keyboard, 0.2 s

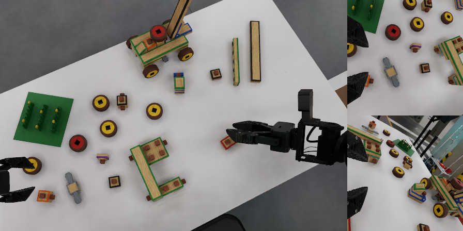R 161 904 255, -86 44 26, 51 69 52, 47. L -366 874 116, 40 89 20, 6 19 -98, 46. Camera 1004, 0 95 31, 100 0 0

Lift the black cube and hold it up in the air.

L> d34 r13 w46 i7 q8 l8
